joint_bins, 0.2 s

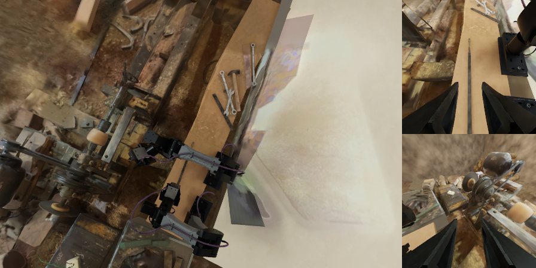R joints 2 79 62 -8 -52 -20, 378 2 331, 53 81 -26, 84 -55 0, 40. L joints 5 66 39 -62 49 89, 170 34 156, 7 -75 -66, -99 -10 0, 40. Camera 80 -99 1344, 7 -15 -99, -90 -43 0

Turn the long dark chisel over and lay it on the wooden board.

done
